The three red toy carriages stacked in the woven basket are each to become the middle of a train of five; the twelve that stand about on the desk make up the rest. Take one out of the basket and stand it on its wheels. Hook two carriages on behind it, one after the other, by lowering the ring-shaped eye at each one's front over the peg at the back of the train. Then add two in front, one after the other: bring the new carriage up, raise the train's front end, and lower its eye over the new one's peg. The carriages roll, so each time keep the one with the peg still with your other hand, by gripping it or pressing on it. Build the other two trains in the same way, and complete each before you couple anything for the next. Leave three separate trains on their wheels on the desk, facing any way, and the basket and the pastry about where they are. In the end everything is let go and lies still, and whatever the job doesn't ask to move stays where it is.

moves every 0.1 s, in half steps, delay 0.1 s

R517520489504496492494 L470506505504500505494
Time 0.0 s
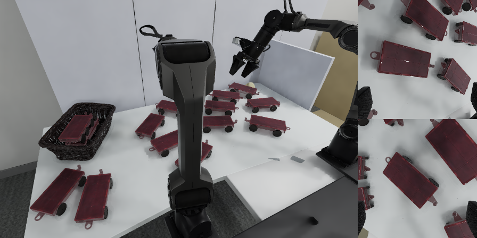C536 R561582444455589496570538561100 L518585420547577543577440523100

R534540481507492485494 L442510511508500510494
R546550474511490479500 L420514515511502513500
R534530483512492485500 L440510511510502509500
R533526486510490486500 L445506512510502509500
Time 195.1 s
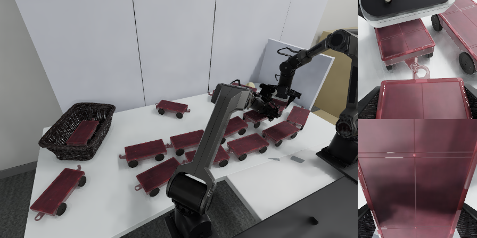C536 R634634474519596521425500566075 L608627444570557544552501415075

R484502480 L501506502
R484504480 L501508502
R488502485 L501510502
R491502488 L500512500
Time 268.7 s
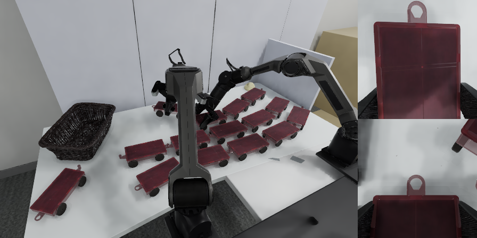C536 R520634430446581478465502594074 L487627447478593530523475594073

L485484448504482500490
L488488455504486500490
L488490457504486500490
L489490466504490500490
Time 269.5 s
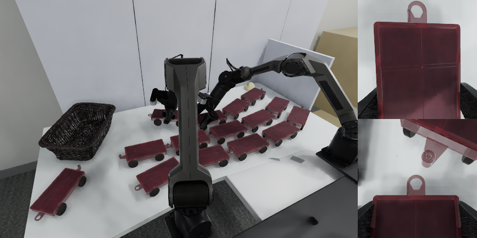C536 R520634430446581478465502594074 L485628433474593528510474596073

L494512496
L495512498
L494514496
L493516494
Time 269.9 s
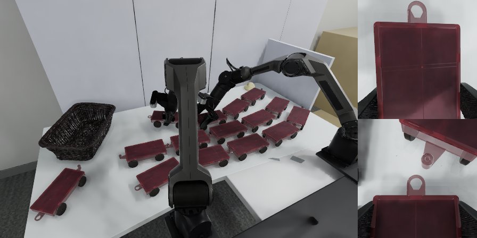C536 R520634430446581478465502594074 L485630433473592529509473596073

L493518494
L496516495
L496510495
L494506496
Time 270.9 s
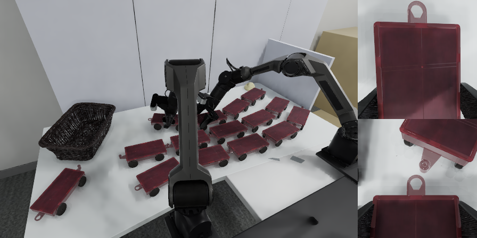C536 R520634430446581478465502594074 L485633433473592528509473596073

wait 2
L490496497
L484494497
L487494499
L494494500
R500484500 L499498503
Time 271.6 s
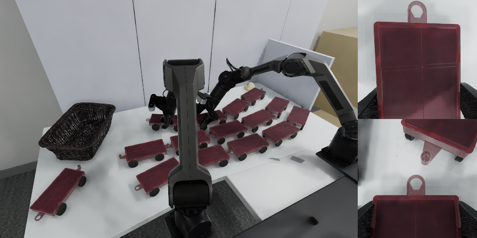C536 R520634430446581478465502594074 L482633432472592528508474596073

R500470500 L500504504
R500460500 L500502504
R499448503 L500502504
R497450503
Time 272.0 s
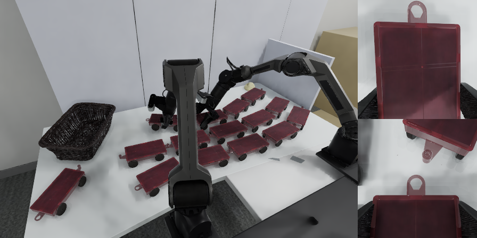C536 R521633430447582478465503594074 L482633432472592528508473596073

R496458501
R496470501
R496476501
R496480501 L511502500
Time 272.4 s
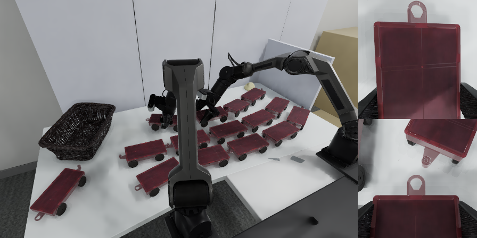C536 R521629431447582478465503594074 L482633432472592528508473596073

R496480501 L521500499
R496480501 L519498499
R496480501 L523498498
R496482501 L523498498
R496488501 L520498497
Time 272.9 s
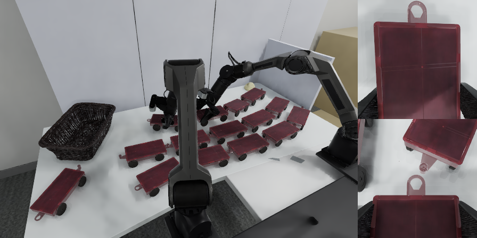C536 R521627431446582478465502594074 L484634432473592528509473596073

R498498501 L520496497
R500506500 L522496496
R500510500 L520496497
R500510500 L516494496
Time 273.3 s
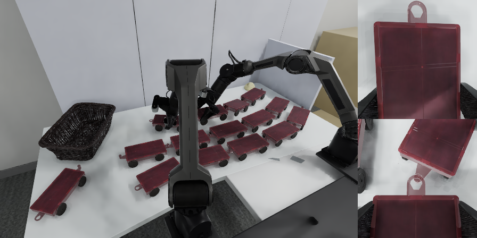C536 R520626431446581478465502594074 L486634432473592528509473596073

R500512500 L509492497
R500512500 L506494498
R500512500 L506494498
R499512498 L505492496
R501512497 L505492496
R501512497 L504494499
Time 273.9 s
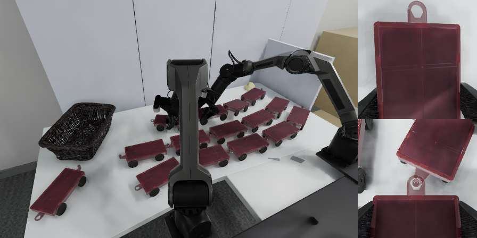C536 R520626431446581478465502594075 L488634432473592529509473596073

R501512497 L502496499
R501510497
R500506500
hold
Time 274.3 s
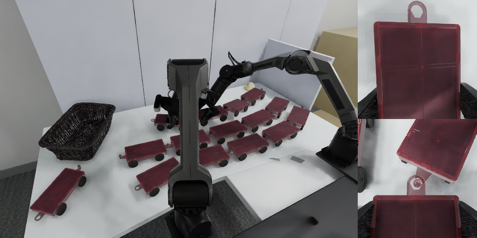C536 R520628431446581477464502593075 L488633432473592529509472596073

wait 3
R497500499
R495502498
R496504500
R495502498
R494500500
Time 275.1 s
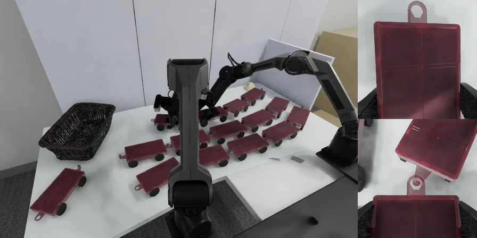C536 R520629431447582478465503594075 L488633432473592529509473596073

R494496500
R494498500
R494498500
R494502500
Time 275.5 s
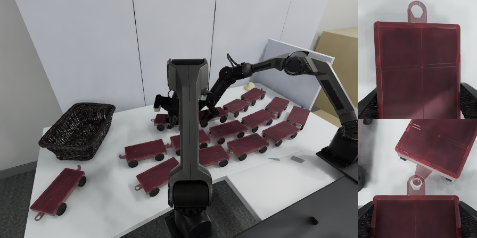C536 R520630431447582477465503594075 L488633432473592529509473596073

R494504500
R496504501
R496506501
R498510501 L501502502
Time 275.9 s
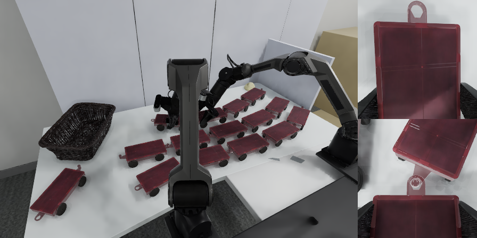C536 R520630431446581478465503594075 L488633432473592529509473596073

R498514501 L501506502
R499518503 L501510504
R501520502 L501510502
R501518502 L501510502
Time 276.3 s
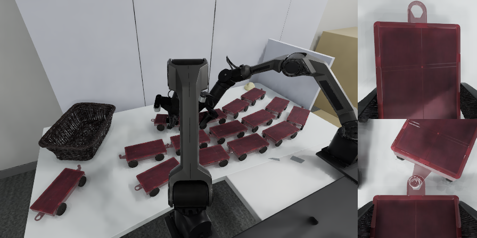C536 R520633431446581478465503594075 L488633432473592529509473596073

R501512502 L500510500
R503506501 L500508500
R503504501 L500508500
R503504503 L500508500
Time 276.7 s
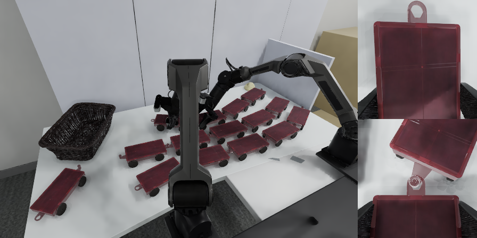C536 R519634431446581478465502594075 L488634432472592529509473596073

R503504501 L501506502
R503504501 L501504502
R503504501
R503504501
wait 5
R502500499502500499521 L499500498499500498528
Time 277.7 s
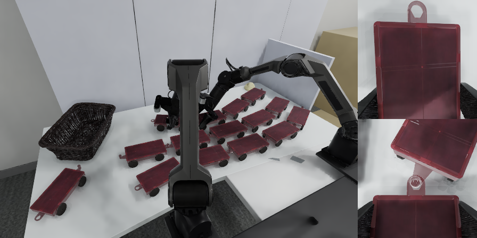C536 R519634431446581478465502594075 L488634432472592528508473596073

R502498499502500499521 L499498498499500498528
R496452500501502502513 L498452488499500498511
R492406501 L494406477
R469404503502508510500 L481396473500494500500
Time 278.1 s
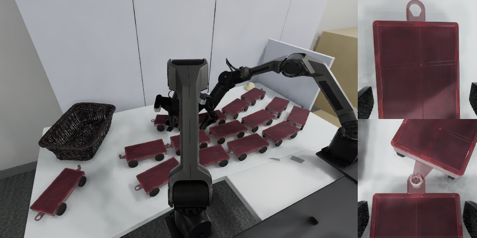C536 R520633431446581479465502594094 L489632432473592529510473596096

R449422502502512516500 L471410468498488501500
R435452498501514521500 L460430468498484501500
R427468499500516523500 L455438465497482499500
R422474501498520524500 L453436466497482499500
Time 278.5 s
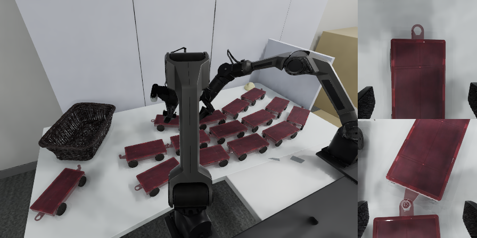C536 R513623432439577483470498596094 L485618428472592527505473596094

R422478501496520525500 L455436465497482499500
R422478501496520525500 L454442462497480499500
R422476501497520527500 L451448459497478499500
R421474499495522527500 L447462454497476499500
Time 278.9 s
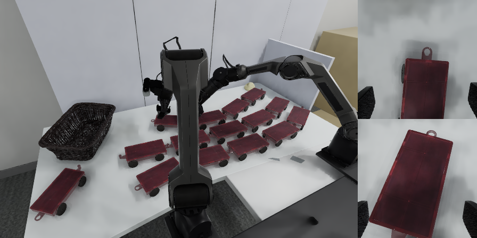C536 R502622432429569489481495598094 L478610423469592522495475597094

R421474499495522527500 L443474451499474498500
R423472499495520527500 L443484449499474498500
R427472499495518525500 L442492442497474499500
R431472498495518525500 L440496437495472498500
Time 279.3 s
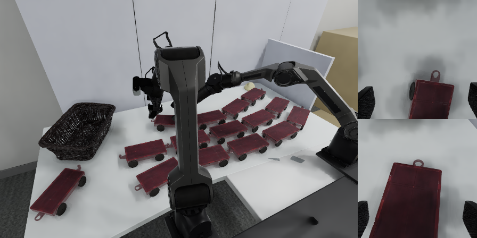C536 R490621432419559497494496600094 L468606417467592518484475596094

R435472498494518524500 L436496432495468498500
R439472497494516524500 L433496429495466498500
R454474496494512517500 L451496442497474499500
R464476496495510515500 L456494446497476499500
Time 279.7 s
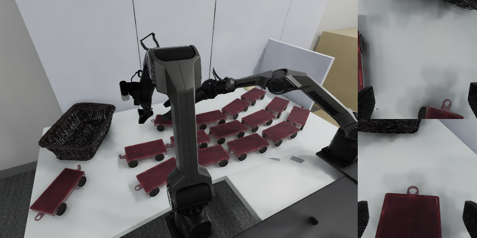C536 R480620433413550504504499600094 L458607408465593511469478592094

R469476497494508513500 L456494444497476499500
R477476496495506510500 L447494437497474497500
R485478495496502508500 L441494426495470498500
R490480495 L439496422495468498500
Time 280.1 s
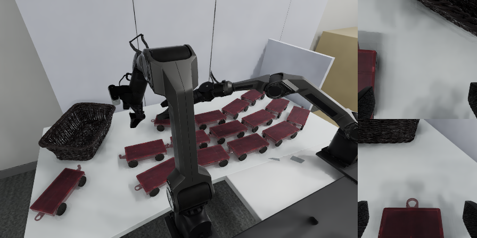C536 R477620433412546507508501600094 L450607400464593506458479588094

R490480495 L458496439497474497500
R492480495 L460496438497474497500
R492480495 L455494431497472497500
R494482496 L450494423497468497500
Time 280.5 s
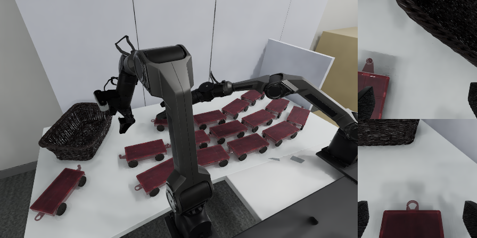C536 R476619433411545507508501600094 L441607391465594499446481582094

R496486495 L463496435497474497500
R499492496 L466496436499474496500
R499494498 L462496431499472496500
R499496498 L456496422498470494500
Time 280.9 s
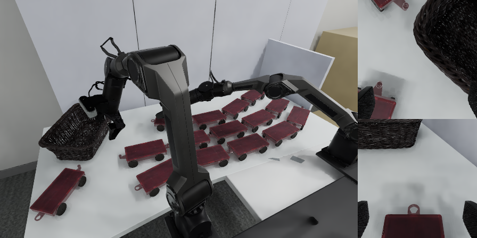C536 R476618432411544507508501600094 L433607382466594493435482574094

R499496498 L467496435499474496500
R499496498 L467494435499474496500
L462494433499472496500
L457494424498468494500
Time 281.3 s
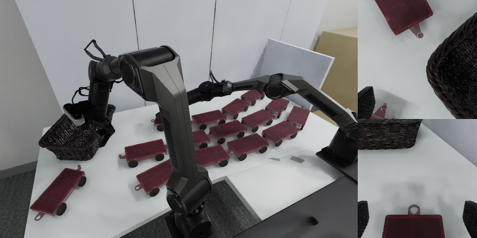C536 R476618432411544507508502600094 L426606371469594488425484564094

L467496440499474496500
L469498439498476494500
L467500433498474494500
L461500425498470494500
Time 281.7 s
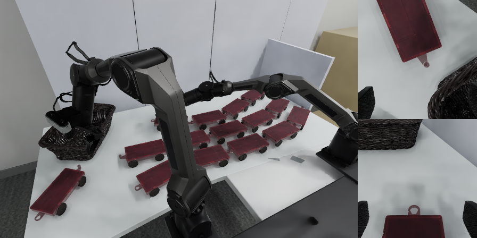C536 R476618432410544507508502600094 L419606361472594483416485553094

L470500436499474496500
L475510445499478496500
L477520449499478496500
L477532449500478496500
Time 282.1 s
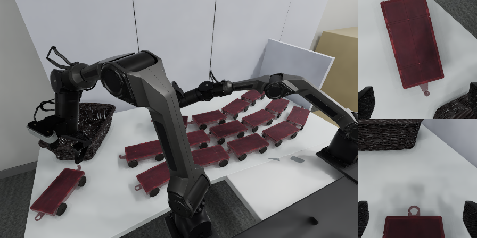C536 R476618432410544507508502600094 L413607351476595478410487542094

L477538451501478497500
L484526468502484499500
L488524474502488499500
L491526476501488497500
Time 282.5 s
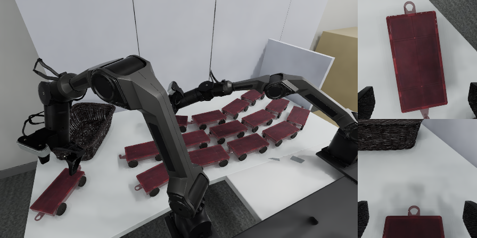C536 R476618432410544507508502600094 L410613345480595476406489533094

L493524475499488498500
L494522477499488498500
L494516479500490500500
L495514481500492500500
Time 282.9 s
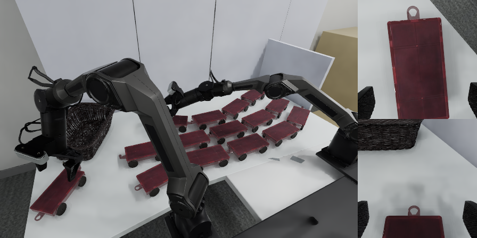C536 R476618432410544507508502600094 L408616342483595474405490529094

L495512481500492500500
L497512482500492500500
L497512480499492498500
L497512482499494498500
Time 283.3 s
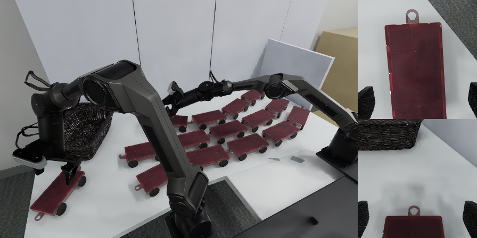C536 R476618432410544507508502600094 L407618340483595475404489526094

L499508485
L500502489
L502500493
L502498493
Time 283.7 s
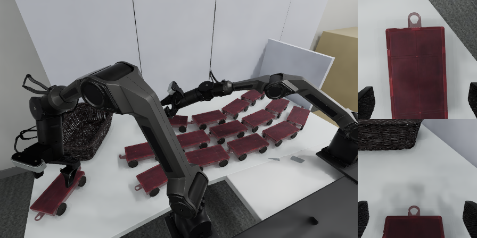C536 R476618432410544507508502600094 L406620339484595474404490525094

L502498493
L502500493
L502500493
L502498495
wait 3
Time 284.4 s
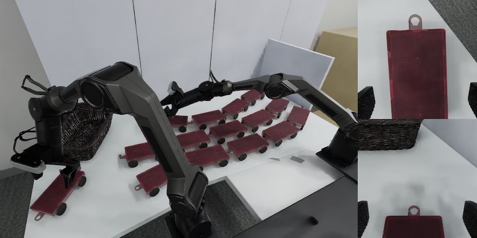C536 R476618432410544507508502600094 L407620338484595474403491524094

hold
R493518498 L499516503
R487536499 L500534504
R486552497 L500546504
R490568495 L500552506500500500500
R494556496 L500538506
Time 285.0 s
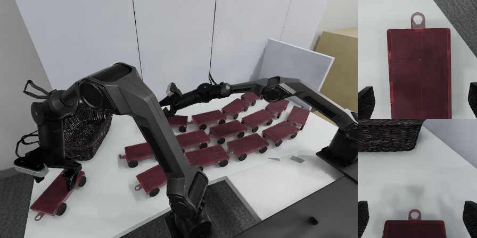C536 R474620432410543507508501600094 L407624338484595474403490523094

R497544499 L498534507
R499536503 L500532504
R499532503 L500534504
R501532504 L500528504
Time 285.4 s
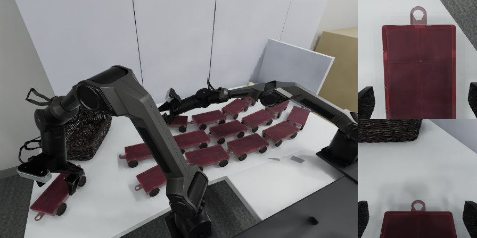C536 R473626431410544506507502600094 L406629338484595474403489522094

R501532504 L500526504
R502532506 L500524504
R503534508 L500526504
R501534508 L501526504
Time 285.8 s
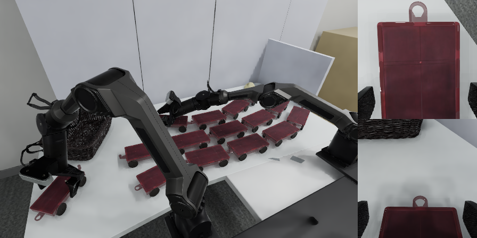C536 R473628431410543505507502600094 L406632338484595474403489522094

R501528508 L501522504
R503522508 L501516504
R503518508 L501512504
R503516509 L501510504
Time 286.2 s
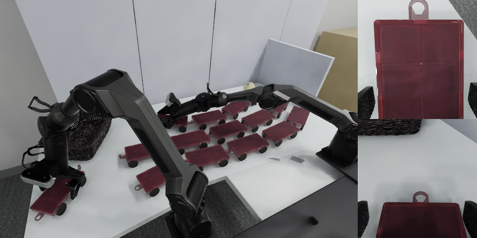C536 R473630431410543505507502600094 L406634338484595474403489522094

R503518508 L501508504
R503518508 L503506503
R503516508 L501504504
R502510506
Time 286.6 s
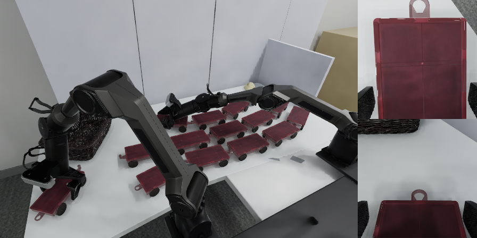C536 R473631431410544506507502600094 L406635338484595474403490523094

R501504504
R501504504
R501504502
R503504501
R503504501
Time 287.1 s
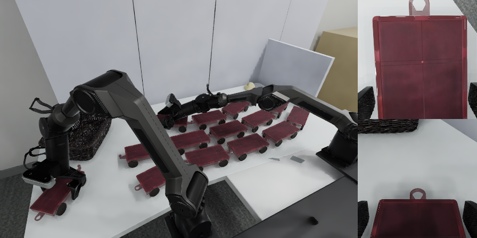C536 R473632431410544506508502600094 L406635339484595474403490523094

R503504501
R503504501
R502504499
R502504499
R502504499
R502506499499498498500 L500498500500500500468
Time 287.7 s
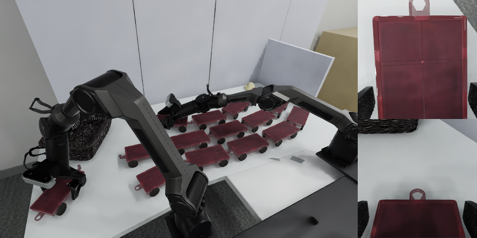C536 R473632431410543506508502600094 L406635339484595474403490523094

R503508497 L500496500500500500468
R502506495 L500494500500500500482
R500506496 L502492499500500500489
R501506497 L502462499500500500489
